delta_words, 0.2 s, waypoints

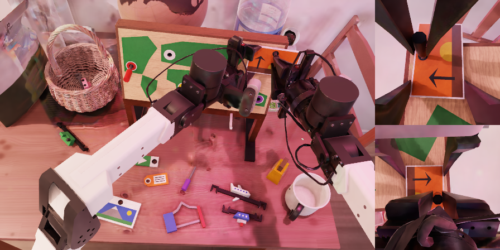R 203 500 460, -28 15 95, 8 -98 18, 14. L 163 525 488, 71 19 68, -2 97 -25, 67. Camera 849, 3 85 52, 100 -3 0

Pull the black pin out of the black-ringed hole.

R up 4 tipnear 3 tipleft 1 close 14 L right 0 ccw 1 close 40
